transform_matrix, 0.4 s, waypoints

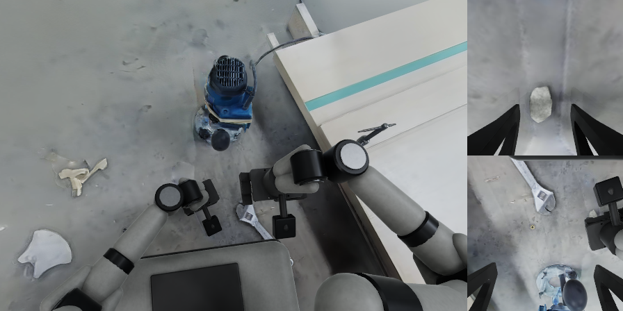R 301 -172 276, -1 3 -100, 1 100 3, 90. L 336 -25 25, 0 1 -100, -33 95 1, 46. Camera 182 8 978, 29 -16 -94, -13 -98 13
right matrix: -1.000 0.007 -0.014 0.301 0.006 0.999 0.035 -0.172 0.014 0.035 -0.999 0.276; gripper: 0.090
left matrix: -0.946 -0.326 -0.004 0.336 -0.326 0.945 0.011 -0.025 0.001 0.012 -1.000 0.025; gripper: 0.046

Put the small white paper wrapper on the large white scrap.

right gripper: 0.089
left matrix: -0.946 -0.323 0.001 0.336 -0.323 0.946 0.008 -0.028 -0.003 0.007 -1.000 0.010
